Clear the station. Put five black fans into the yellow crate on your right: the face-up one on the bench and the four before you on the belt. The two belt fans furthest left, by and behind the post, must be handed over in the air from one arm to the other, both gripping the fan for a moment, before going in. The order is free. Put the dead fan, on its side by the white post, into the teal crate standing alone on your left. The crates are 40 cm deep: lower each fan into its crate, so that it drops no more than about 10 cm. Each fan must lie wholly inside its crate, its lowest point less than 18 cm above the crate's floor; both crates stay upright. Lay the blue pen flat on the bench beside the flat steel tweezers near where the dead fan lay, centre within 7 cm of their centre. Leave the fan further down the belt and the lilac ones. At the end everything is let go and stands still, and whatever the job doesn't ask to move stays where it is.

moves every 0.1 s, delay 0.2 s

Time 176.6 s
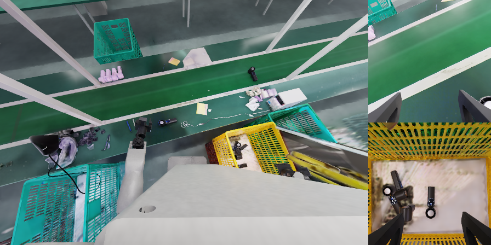C571 R665694229544589510519501402062e570628144 L428683322498538592596527492062e444640166 E500571

R499503500
R499503500
R499502501
R499502500
R499502500
R500502500
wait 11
R500502499
hold
hold
R490502509503497500500
R481502518505493500500
R473504523506491501500
R471503523506490501500
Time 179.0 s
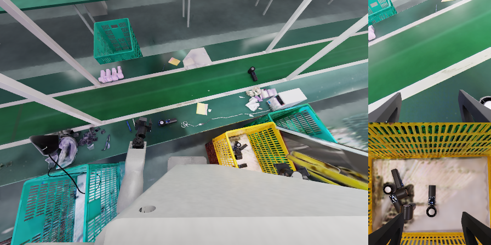C571 R663695231543589512521503402062e569628145 L428683322498538592596527492062e444640166 E500571

R474502521506491500500
R474502521506490500500
R474502522506490500500
R472502523506490500500
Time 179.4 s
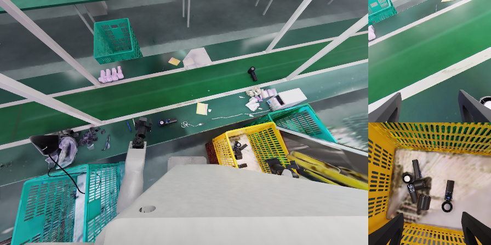C571 R651696241539588526534512407062e567626142 L428683322498538592596527492062e444640166 E500571

R483500516504493500500
R483500516504492500500
R478501520505490500500
R472502524506489500500
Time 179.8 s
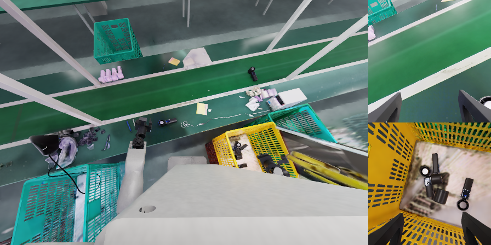C571 R641696249535586536545519413062e568624139 L428683322498538592596527492062e444640166 E500571

R481502516504493500500
R484500515504493499500
R479500519506490499500e499501500
R471501524507488499500e500502501
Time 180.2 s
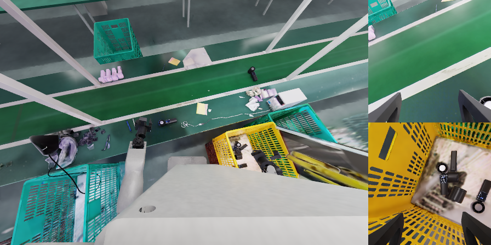C571 R632697257529584546555525420062e569623138 L428683322498538592596527492062e444640166 E500571

R480502515504493500500
R480502516504493501500
R478501519506491500500
R472501524507488499500
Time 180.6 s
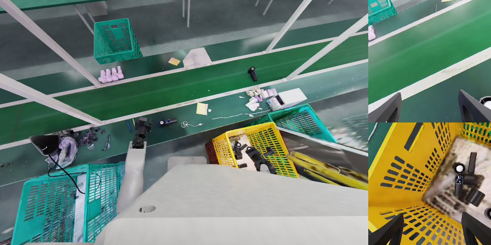C571 R623697264523580555565529430062e570623138 L428683322498538592596527492062e444640166 E500571

R469502523506488499500e503505504
R472502522506488498500e502507506
R472501523507489499500
R469502523507489500500
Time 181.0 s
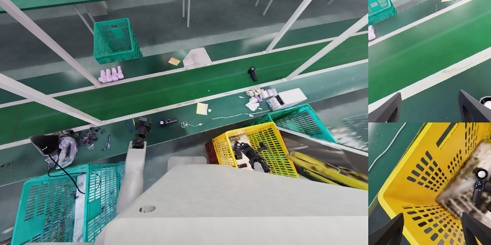C571 R612696273515575565575534444062e573623139 L428683322498538592596527492062e444640166 E500571

R470502522506488499500
R473501521506488498500
R473500521506488498500e507508509
R470501520506487498500e505509510
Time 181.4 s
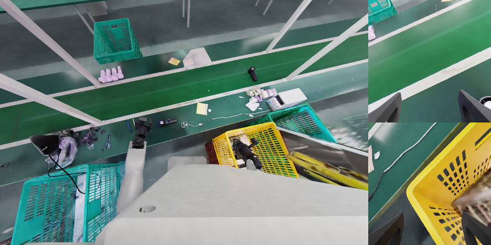C571 R600696281504569573583538459062e576625141 L428683322498538592596527492062e444640166 E500571

R471501519506488498500
R469501519506488499500
R471501519507487498500
R475500518506488497500
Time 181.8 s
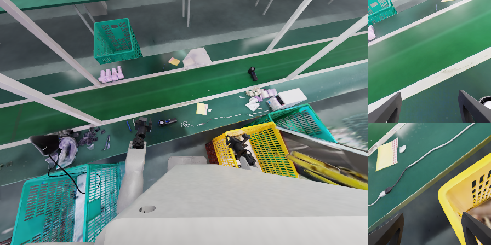C571 R587696289492563577589539477062e579627144 L428683322498538592596527492062e444640166 E500571

R473501517506488497500
R469501518506487497500
R472502515505488497500
R474501516506488497500
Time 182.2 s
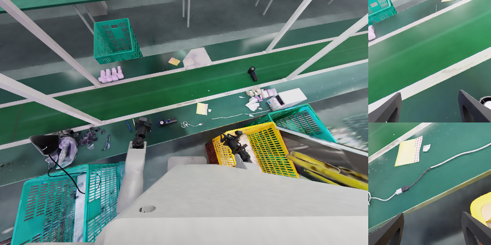C571 R575696295481557580593537496062e585629149 L428683322498538592596527492062e444640166 E500571

R470500517507486496500e511510518
R476501514505488496500
R473500515505488497500
R470501515506486496500
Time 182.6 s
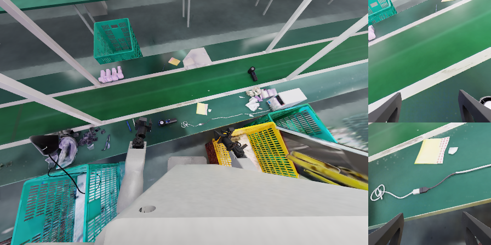C571 R564696301469552580593532515062e590632155 L428683322498538592596527492062e444640166 E500571

R476503512504488496500
R477501514505489496500
R472501514506486495500
R475503510504488496500
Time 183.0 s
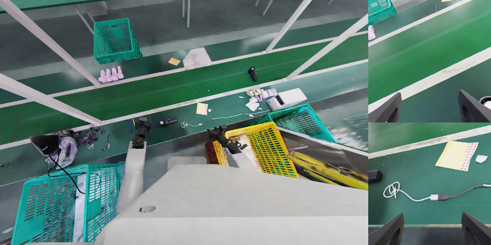C571 R552696306459549577591527532062e594635163 L428683322498538592596527492062e444640166 E500571

R476501512504488496500
R473501513506486495500
R477503509504489496500
R478501512504489495500
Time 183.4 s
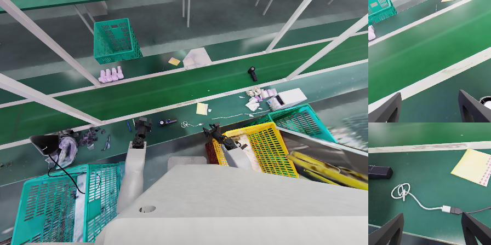C571 R542697310449547572585519548062e597638170 L428683322498538592596527492062e444640166 E500571

R473502512505486493500
R477502507504488495500
R480500512504489495500
R477504511504486493500
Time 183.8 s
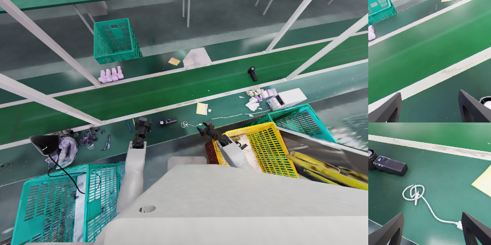C571 R530697312440547564576511564062e600640180 L428683322498538592596527492062e444640166 E500571

R468505511504482491500
R470501516505483490500
R473501517505483490500
R474502516505483490500
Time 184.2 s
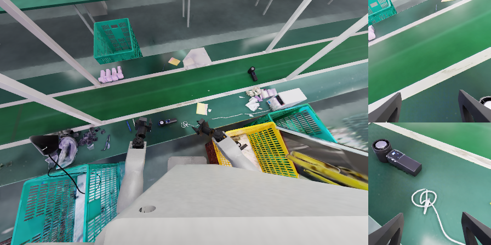C571 R519699315433551554563501578062e602642192 L428683322498538592596527492062e444640166 E500571

R475503515504484489500
R475504514504484488500
R475502515504484489500
R476502516504484489500
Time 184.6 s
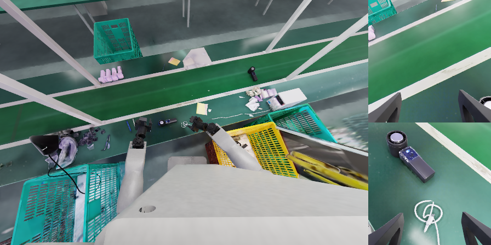C571 R507700319429558540542489590062e602643208 L428683321498538592596527492062e444640165 E500571

R477502516503485488500
R476501515503485488500
R474500515503485488500
R475501515504485488500
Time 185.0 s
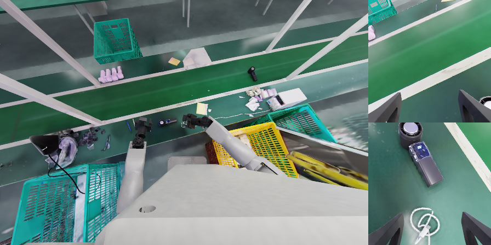C571 R499702323433569527518480596062e601643224 L428683321498538592596527492062e444640165 E500571

R485499512503491493500
R486499511502492494500
R487504506501491492500
R487507504501490491500
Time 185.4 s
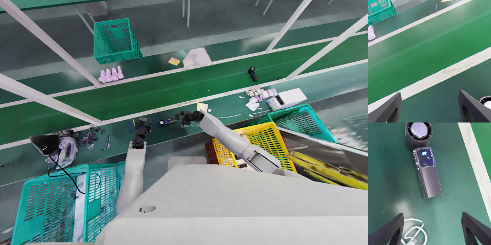C571 R490702327439577519498475597062e596641238 L428683321498538592596527492062e444640165 E500571

R489498507501495497500
R490497506501496498500
R492502504501495496500
R492504502501495495500
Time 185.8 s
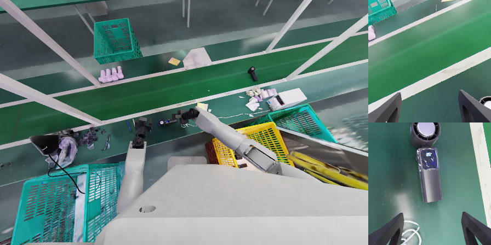C571 R486703329444582514487475596062e593640245 L428683321498538592596527492062e444640165 E500571

R490502501501495496500
R490501503501495497500
R491501504500495496500
R493501503500496497500
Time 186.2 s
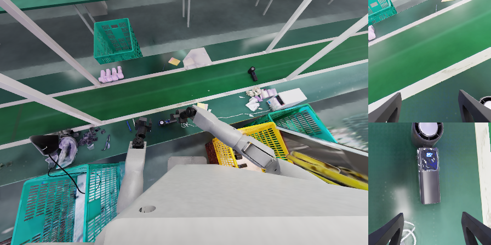C571 R484704329448585511480475595062e590639249 L428683321498538592596527492062e444640165 E500571

R496500502
R499501500
R500503498
R500504498
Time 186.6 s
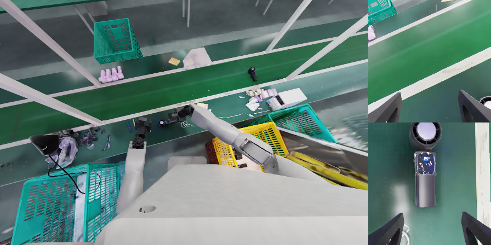C571 R482703331450586510476475594062e588638253 L428683321498538592596527492062e444640165 E500571

R499503499
R500502499
hold
hold
hold
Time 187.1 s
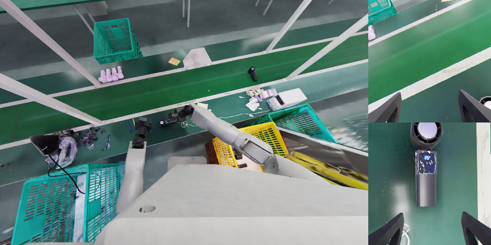C571 R482703331450586509475475594062e588638253 L428683321498538592596527492062e444640165 E500571

hold
hold
R500502500
R500502500
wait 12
R493511498499499504500
R487521496498497507500
R482531494497497508500
R479534493496498508500
R481527496497499506500
R480525498499499503500
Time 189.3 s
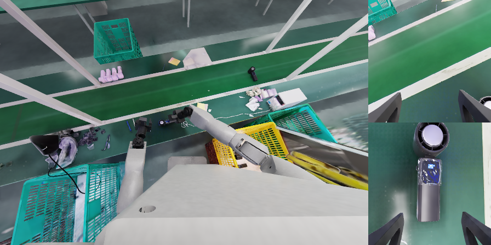C571 R478711330443582505472475593062e583639252 L428683321498538592596527492062e444640165 E500571

R479526501
R478523501
R481519501
R490511502500501501487
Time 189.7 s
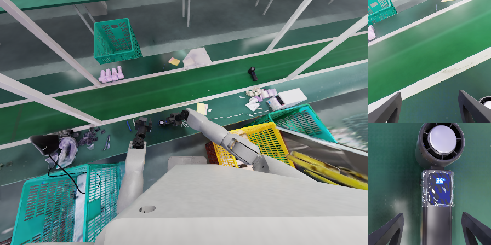C571 R471722328440580502472476593062e574640252 L428683321498538592596527492062e444640165 E500571

R495505504500501501487
R499503503500501500460
R501503502500500500460
R502503501500500500462
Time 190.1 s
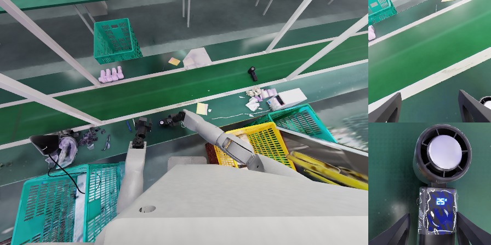C571 R466725328439579503473476593044e568640253 L428683321498538592596527492062e444640165 E500571

R502503501500501500462
R502503501500501500462
R502490501
R502477501
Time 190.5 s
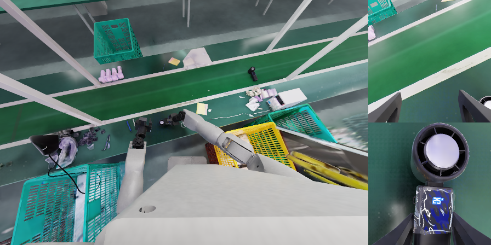C571 R466725328439579503473475593040e568640253 L428683321498538592596527492062e444640165 E500571

R509462498501500501490
R517455497503500503490
R530455492505500504490
R541461488505501504490
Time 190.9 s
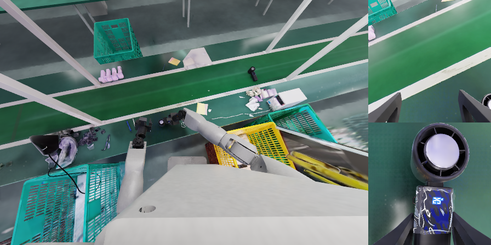C571 R467715327439579503472475593040e575640252 L428683321498538592596527492062e444640165 E500571

R545465483505501504490
R545467481505500504490
R542464482505500505490
R541462482505500505490
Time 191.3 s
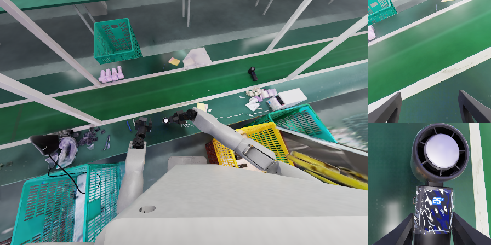C571 R481698323435575509474467591040e594639245 L428683321498538592596527492062e444640165 E500571

R526476490504500503490
R511492496
hold
R496499500
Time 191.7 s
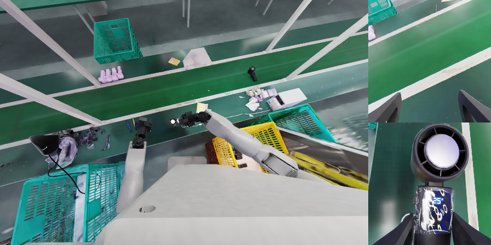C571 R494687318432572513475461589040e610636237 L428683322498538592596527492062e444640165 E500571

R496497500
R497497501
R498498501
hold
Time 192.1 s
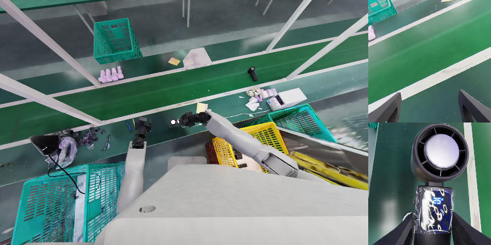C571 R494688317432572512475462589040e610636237 L428683321498538592596527492062e444640165 E500571

hold
hold
hold
hold
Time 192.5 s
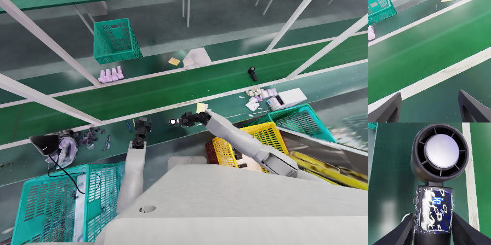C571 R493687317432572513475461589040e610636236 L428683321498538592596527492062e444640165 E500571

hold
R506502498499504502490
R512502496498507505490
R522504491496511507490
R530510484494513507490
R534511483494516507490
R534510482494516508490
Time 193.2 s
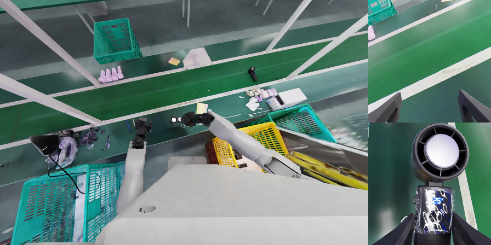C571 R497684318427565520490461591040e613637230 L428683321498538592596527492062e444640165 E500571

R534509481494516508490
R534509480494516508490
R534509479494516508490
R533509479494516508490
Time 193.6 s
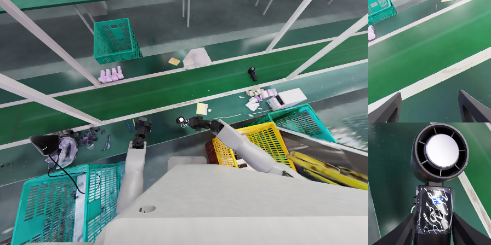C571 R509685314425557533516467593040e619635213 L428683321498538592596527492062e444640165 E500571

R533509479494515508490
R533508479494516508490
R534507479494516508490
R535507478494516508490
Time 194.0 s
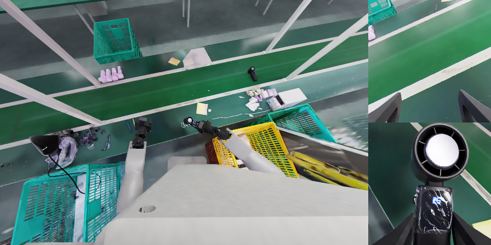C571 R523686309428551547542477588040e623632197 L428683322498538592596527492062e444640165 E500571

R535507478494516507490
R535508478493516506490
R520506483495509504490
R519505483496508504490
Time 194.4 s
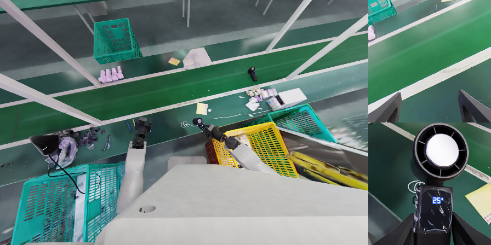C571 R537686303436547561564489576040e625628181 L428683322498538592596527492062e444640166 E500571

R527502486496512505490
R525502489496511503490
R522508481494509503490
R523505480494511505490
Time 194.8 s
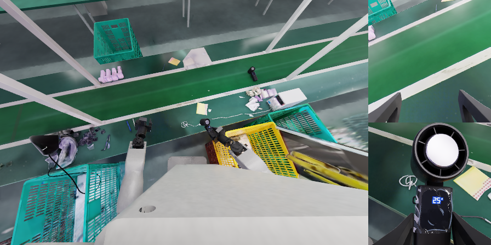C571 R549686300445547569577496564040e625624171 L428683322498538592596527492062e444640166 E500571

R524501486496510504490
R524506483495510502490
R525505481494511503490
R524502485495511503490
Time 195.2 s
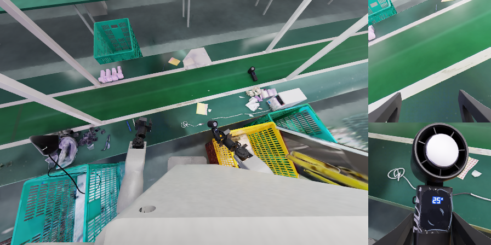C571 R559687294453549573585504552040e625619162 L428683322498538592596527492062e444640166 E500571

R525506481494511503490
R527506479493512503490
R525503482495511502490
R525505480494510502490
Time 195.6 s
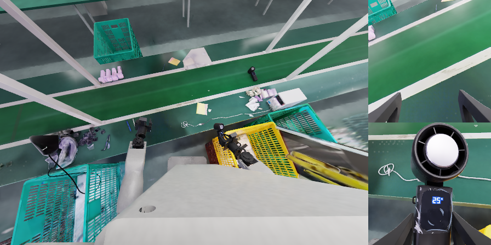C571 R569687289463553577592511537040e623615153 L428683322498538592596527492062e444640166 E500571

R527505479494511503490e497486480
R525503481495511502490e496487482
R526503480494510501490
R527504478493511502490
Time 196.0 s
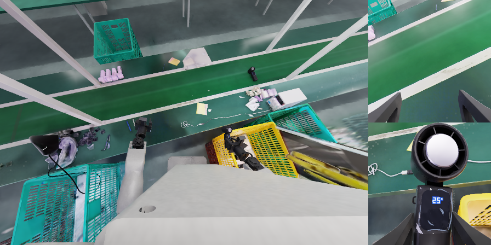C571 R581688283475557578597516519040e620610145 L428683322498538592596527492062e444640166 E500571

R527503480494511501490
R527504478494511501490
R527505477494510501490e476494478
R529504477494511501490e468498477
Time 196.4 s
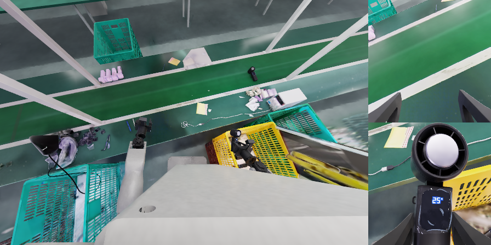C571 R593688276487563577598519502040e616605138 L428683322498538592596527492062e444640166 E500571

R527505476493511501490
R525504475493511502490
R528503475494512501490e429515482
R521503482496510501490e441514489
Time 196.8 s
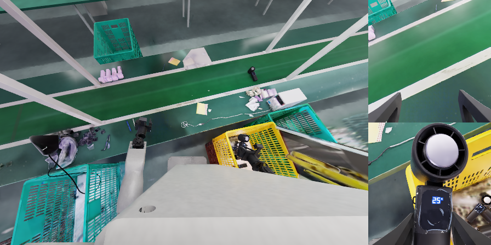C571 R605689268497569572597519486040e605604130 L428683322498538592596527492062e444640166 E500571

R523504478494510501490e448511492
R526503477494511501490e455509495
R528502477494512500490
R515503486496507500490
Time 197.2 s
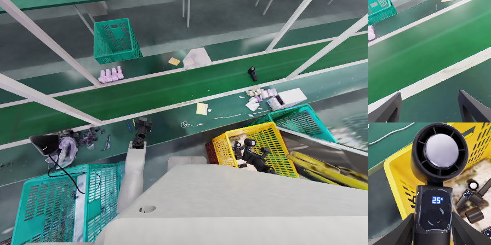C571 R614689260506575566594518471040e586608126 L428683322498538592596527492062e444640166 E500571

R515502486496506500490e472510503
R522502482495507500490e468512505
R530503476494512499490
R516504484496508501490
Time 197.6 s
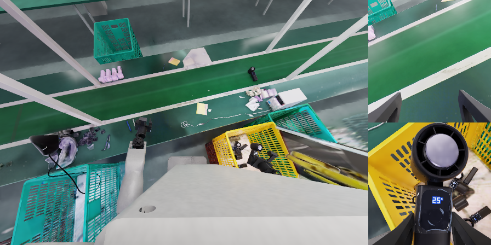C571 R623689253514579560590515460040e577609126 L428683322498538592596527492062e444640166 E500571

R516504484496506500490
R522503482495508500490e487508505
R529503476494510499490e485510507
R517505484496507500490
